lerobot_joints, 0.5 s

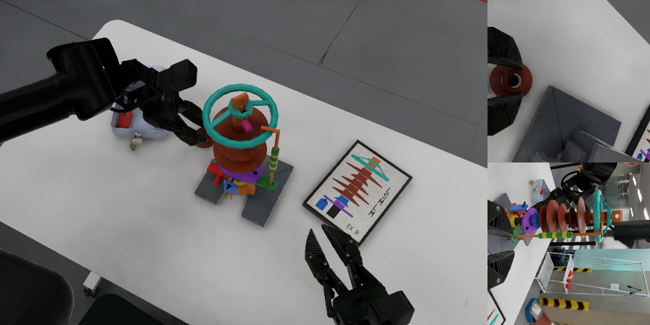R joints -25 -83 65 -111 -60 -27 13, 438 -200 204, 63 75 -21, 77 -64 0, 19. L joints -54 32 -59 -68 22 38 -42, 594 137 24, 28 -50 -82, -87 -49 0, 30. Camera 157 -213 954, 40 22 -89, 49 -87 0
{"right_j1.pos": -24.6, "right_j2.pos": -83.1, "right_j3.pos": 65.2, "right_j4.pos": -111.4, "right_j5.pos": -59.8, "right_j6.pos": -27.4, "right_j7.pos": 12.5, "right_grip.pos": 20, "left_j1.pos": -53.8, "left_j2.pos": 32.2, "left_j3.pos": -58.6, "left_j4.pos": -67.6, "left_j5.pos": 22.3, "left_j6.pos": 37.9, "left_j7.pos": -42.2, "left_grip.pos": 31}

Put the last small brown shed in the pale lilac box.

{"right_j1.pos": -24.6, "right_j2.pos": -83.1, "right_j3.pos": 65.2, "right_j4.pos": -111.4, "right_j5.pos": -59.8, "right_j6.pos": -27.4, "right_j7.pos": 12.5, "right_grip.pos": 19, "left_j1.pos": -55.4, "left_j2.pos": 35.0, "left_j3.pos": -57.7, "left_j4.pos": -74.8, "left_j5.pos": 23.8, "left_j6.pos": 44.3, "left_j7.pos": -42.2, "left_grip.pos": 18}
